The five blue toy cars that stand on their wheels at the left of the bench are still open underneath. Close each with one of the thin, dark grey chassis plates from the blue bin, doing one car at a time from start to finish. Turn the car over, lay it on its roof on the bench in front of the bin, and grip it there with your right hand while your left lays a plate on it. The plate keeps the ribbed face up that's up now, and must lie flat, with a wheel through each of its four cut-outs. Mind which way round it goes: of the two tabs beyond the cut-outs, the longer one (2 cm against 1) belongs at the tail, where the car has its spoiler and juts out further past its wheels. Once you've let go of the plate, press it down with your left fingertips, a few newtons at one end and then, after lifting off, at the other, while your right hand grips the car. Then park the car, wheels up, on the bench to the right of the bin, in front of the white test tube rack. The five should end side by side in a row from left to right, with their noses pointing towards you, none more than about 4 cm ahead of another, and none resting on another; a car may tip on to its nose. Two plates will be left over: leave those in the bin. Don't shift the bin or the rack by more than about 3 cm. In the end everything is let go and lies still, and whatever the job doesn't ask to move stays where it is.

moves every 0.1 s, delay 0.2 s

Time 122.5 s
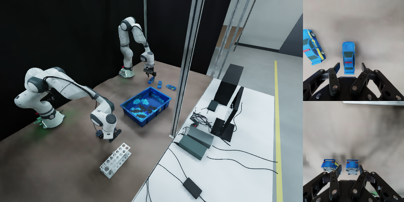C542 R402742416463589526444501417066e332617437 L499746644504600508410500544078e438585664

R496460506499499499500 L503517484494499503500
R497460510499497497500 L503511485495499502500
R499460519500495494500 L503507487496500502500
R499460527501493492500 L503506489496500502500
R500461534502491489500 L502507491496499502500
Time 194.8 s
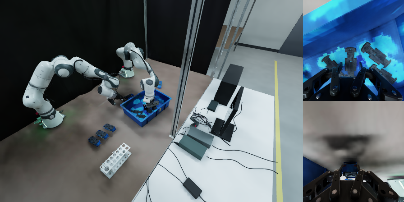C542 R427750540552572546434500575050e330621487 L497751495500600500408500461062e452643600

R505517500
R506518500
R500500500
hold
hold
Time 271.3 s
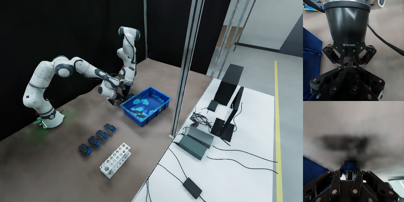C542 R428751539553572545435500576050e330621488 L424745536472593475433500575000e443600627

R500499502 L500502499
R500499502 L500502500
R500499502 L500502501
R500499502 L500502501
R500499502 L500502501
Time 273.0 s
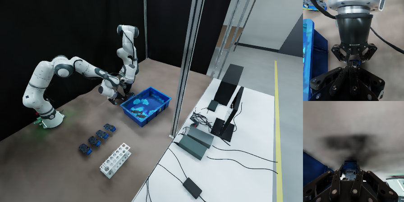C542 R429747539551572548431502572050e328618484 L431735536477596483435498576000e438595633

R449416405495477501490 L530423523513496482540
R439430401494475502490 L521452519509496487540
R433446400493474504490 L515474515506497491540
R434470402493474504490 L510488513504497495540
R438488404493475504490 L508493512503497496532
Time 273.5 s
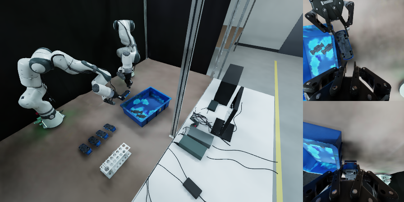C542 R424719510539574555413509549050e314598465 L440707539496600497435499576031e427587648

R444501407493475504490 L507493511502497496519
R449506409492474502490 L506493511502497496507
R453507410492473501490 L506493511502498496500
R455505411493472501490 L506493511502498496500
R457501411494472501490 L505493510502498496500
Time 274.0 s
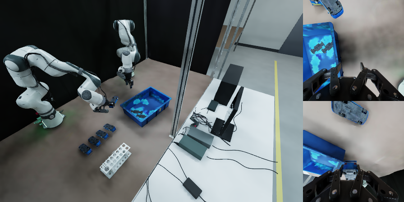C542 R406713474518580557402510517050e300590453 L441706540497600498435499576070e427587648

R460499410494473501490 L504492508501498497500
R462501409494473501490 L502493506
R463504409493472501490 L501495504
R464510409493472502490 L500498504
R464514409494472502490 L500501503
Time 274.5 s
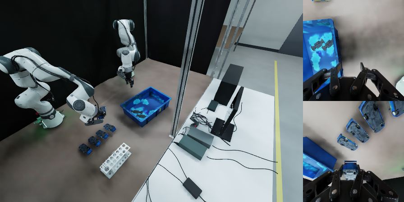C542 R392712440500585552402511482049e299590446 L443704542500600500433500574070e426586649

R464519408494472503490 L499503502
R463523407494472503490 L499503500
R463527406494472503490 L500502498
R462529406494472504490 L500501497
R462530409494472504490 L500500497
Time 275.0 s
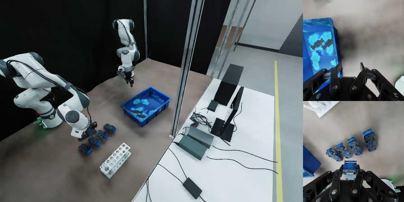C542 R381716406485590540414509449049e305594438 L443704543500600500433500574070e425586651

R463530412494473504490 L500500497
R468530424495477503490 L500500497
R473530434496480503490 L500500497
R479530453497486503490 L500500497
R483530467498490503490 L500500498
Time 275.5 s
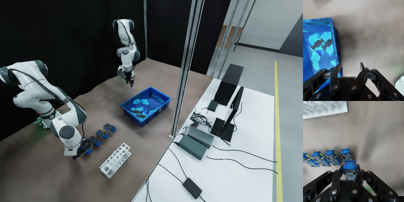C542 R370726374474593526435503424049e312601429 L443704543500600500433500574070e425586651

R487530480498493503490
R489529487499495503490
R490529490499496503490
R490529491499497503490
R491527492499497502490
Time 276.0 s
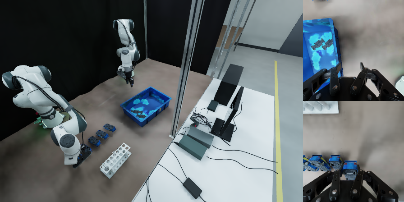C542 R367736366472593522442502419049e317607425 L443704543500600500433500574070e425586651

R491525494500498502490
R492520495
R492516495
R493510495
R493507495
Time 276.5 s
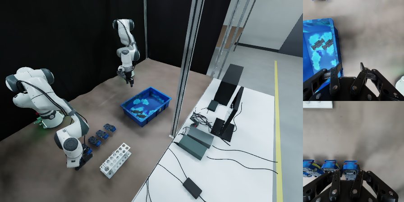C542 R366745365470593521442500418049e320611423 L443704543500600500433500574070e425586651

R493504496
R493504496
R493504496
R493504496
R493504496501499501517
R495503497500499501517
R497502499500499500517
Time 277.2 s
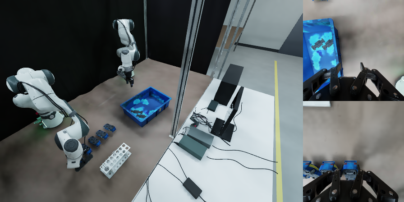C542 R366746364470593521443500418049e321612422 L443704543500600500433500574070e425586651

R499500500500499500514
hold
hold
hold
hold
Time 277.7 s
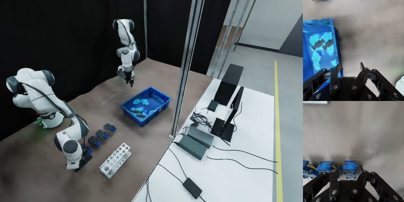C542 R365747364469593521444500417066e320612422 L443704542500600500433500574070e425586651

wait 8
R500492500
R500485500
R500464501
R499445502
R498427503
R497417503
R496425503
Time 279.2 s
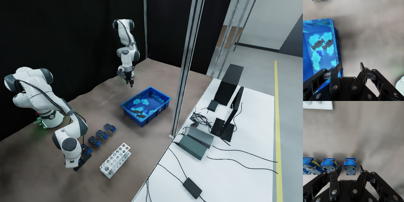C542 R366739363469593520445500417066e318609423 L443704542500600500433500574070e426586650

R495439504
R496464504
R496484504500502503500
R497497504500502503500
R497502503500503503500
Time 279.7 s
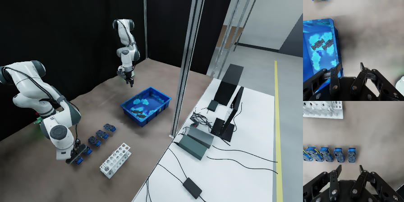C542 R366715363471594520445502416066e309600428 L443704542500600500433500574070e426586650

R498502503500503503500
R498502503500503503500
R498502503500503503500
R499502502500502502500
R500502501
hold
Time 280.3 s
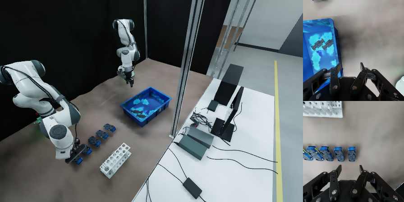C542 R365714364470593521444501417066e308600428 L443704542500600500433500574070e426586650

hold
R502499500
R502499500
R502499499
hold
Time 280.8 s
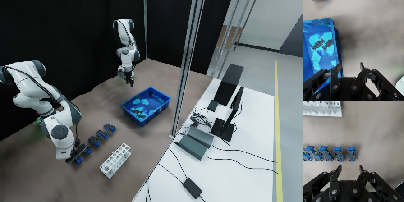C542 R364714364469593521444500417066e309600428 L443704542500600500433500574070e426586650

hold
hold
hold
hold
hold
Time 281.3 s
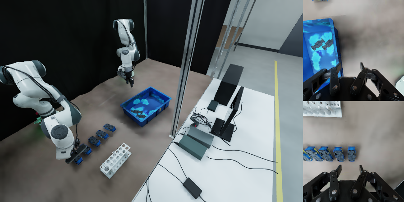C542 R365714364469593521444500417066e309600428 L443704542500600500433500574070e426586650

hold
hold
hold
hold
hold
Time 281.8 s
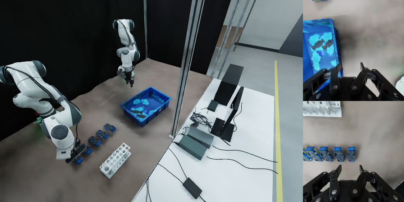C542 R365714364469593521444500417066e309600428 L443704542500600500433500574070e426586650

hold
hold
hold
hold
hold
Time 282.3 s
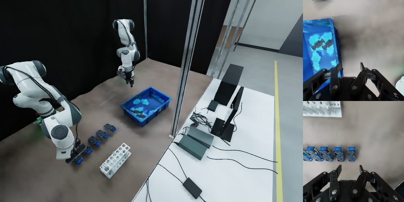C542 R365714364469593521444500417066e309600428 L443704542500600500433500574070e426586650

done
